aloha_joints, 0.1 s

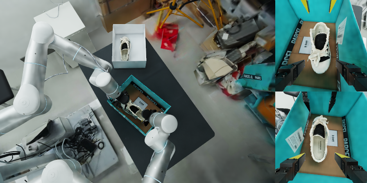R joints -99 61 -20 95 -62 26 -1, 738 -146 126, -14 32 -94, 91 42 0, 79. L joints 99 58 21 114 90 46 -78, 648 38 113, 14 -31 -94, -91 -42 0, 84. Camera 615 -214 1309, 14 22 -96, 86 -50 0
[1.725, 1.006, 0.371, 1.989, 1.565, 0.805, -1.357, 1.00, -1.732, 1.067, -0.345, 1.666, -1.079, 0.459, -0.026, 0.94]

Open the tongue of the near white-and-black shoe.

[1.725, 1.003, 0.371, 1.986, 1.567, 0.806, -1.360, 0.96, -1.732, 1.067, -0.345, 1.666, -1.078, 0.459, -0.026, 0.88]
